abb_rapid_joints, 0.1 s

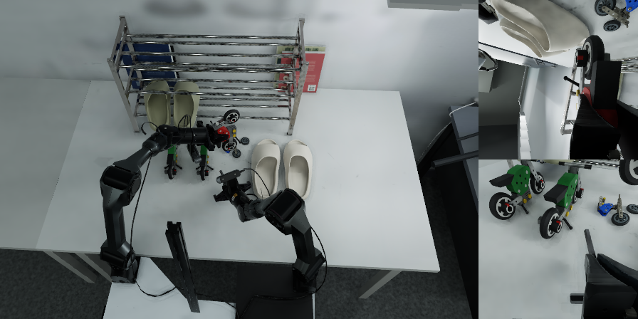R joints 50 108 -38 31 -37 -13, 319 -18 45, 74 38 -55, 46 -89 0, 8. L joints -17 114 -82 -84 46 -85, 441 -3 180, 34 -86 -39, 88 43 -19, 23. Camera -349 -123 1351, 51 4 -86, 6 -100 -1
T_ROB_R: MoveAbsJ [49.9,107.9,-37.6,31.4,-37.3,-13.1], vmax, fine, tool0;
T_ROB_R: g_MoveTo 8.2;
T_ROB_L: MoveAbsJ [-16.7,113.6,-82.0,-84.0,45.9,-85.1], vmax, fine, tool0;
T_ROB_L: g_MoveTo 22.8;

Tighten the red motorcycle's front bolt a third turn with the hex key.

T_ROB_R: MoveAbsJ [46.6,100.9,-39.0,27.8,-26.6,-15.1], vmax, fine, tool0;
T_ROB_R: g_MoveTo 0.0;
T_ROB_L: g_MoveTo 0.0;
